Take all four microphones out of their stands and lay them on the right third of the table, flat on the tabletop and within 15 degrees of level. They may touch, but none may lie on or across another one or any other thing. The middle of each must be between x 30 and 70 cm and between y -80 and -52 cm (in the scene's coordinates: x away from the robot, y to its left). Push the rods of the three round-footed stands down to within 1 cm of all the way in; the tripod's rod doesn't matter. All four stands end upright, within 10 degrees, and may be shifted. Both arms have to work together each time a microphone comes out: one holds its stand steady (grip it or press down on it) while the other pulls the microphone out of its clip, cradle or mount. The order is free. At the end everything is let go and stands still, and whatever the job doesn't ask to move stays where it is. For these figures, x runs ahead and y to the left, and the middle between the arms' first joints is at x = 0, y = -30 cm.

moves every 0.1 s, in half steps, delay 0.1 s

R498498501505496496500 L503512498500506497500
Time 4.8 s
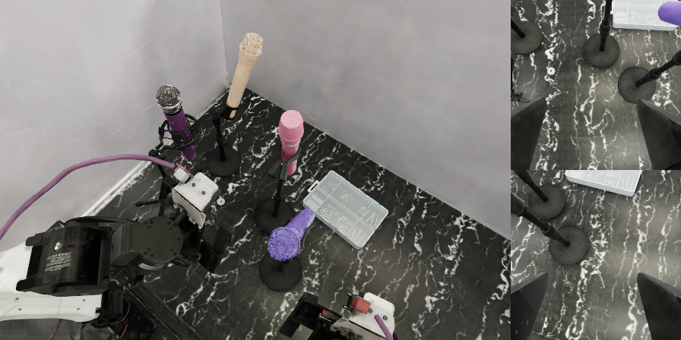C561 R530648263530553580590512459091 L481636305556555562575497434091

R498496504511492492500 L509526496502510496500
R495492506521486485500 L519546492506520491500
R492474513534480478500 L527552490508526484500
R490456520544474476500 L538556487511532477500
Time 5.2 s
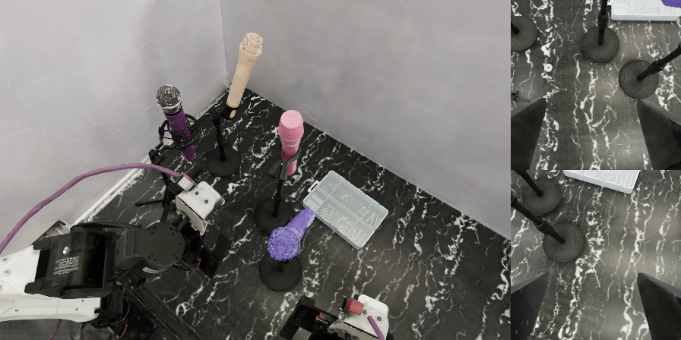C561 R530652262530553580591509460091 L481642304557556560573498432091

R487444527552472472500 L546552489512536472500
R493444527544478478500 L546524492510530473500
R487442529544478478500 L551522492510532470492
R484440529545476477500 L555522490511536467492
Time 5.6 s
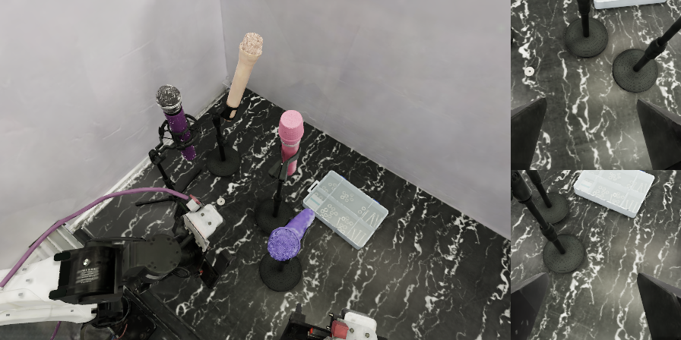C561 R530652263524536590596502473091 L484657302568553551562497421091

R486448522540478481500 L544518493512530472493
R485446521542476479493 L545524490512532472488
R482436523548474478493 L554518486514536468489
R484442519542478482495 L546510489510530470492
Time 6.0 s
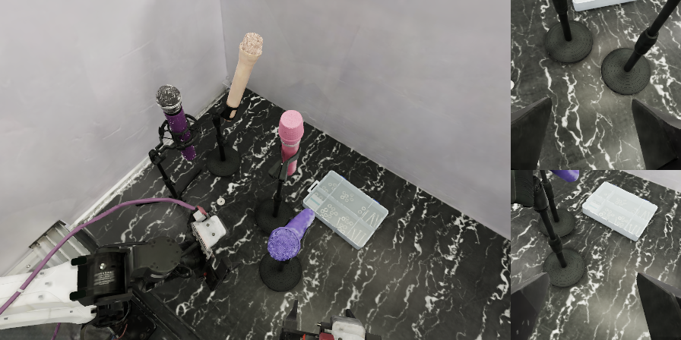C561 R529651265518523596598495483087 L489667301578547542551494414077

R484440519544476478495 L545516490512532472490
R485432521548474478495 L552508490512534469490
R485430523554472473491 L553522488514538468485
R482430523555470470494 L552526487513538471491
